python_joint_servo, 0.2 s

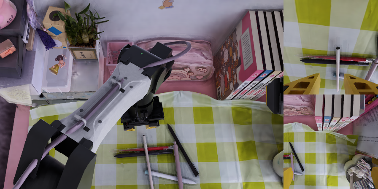R joints -12 78 97 -84 -7 -11, 274 -270 305, 44 3 -90, 1 -100 -3, 94. L joints -33 115 94 -77 5 -38, 285 32 92, -17 1 -98, 10 -99 -3, 27. Camera 61 31 813, 39 -1 -92, -2 -100 0
right.servo_j([-0.217, 1.355, 1.693, -1.472, -0.114, -0.185])
right.gripper.move(0.094)
left.servo_j([-0.575, 2.014, 1.639, -1.351, 0.087, -0.666])
left.gripper.move(0.027)

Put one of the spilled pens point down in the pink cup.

left.servo_j([-0.563, 2.091, 1.669, -1.355, 0.170, -0.663])
left.gripper.move(0.028)
